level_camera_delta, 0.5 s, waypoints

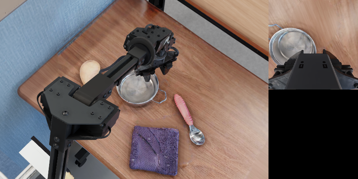R 46 796 401, -1 100 3, 91 0 40, 33. Camera 855, 0 91 41, 100 0 0

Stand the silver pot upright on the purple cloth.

R498504500499499500501
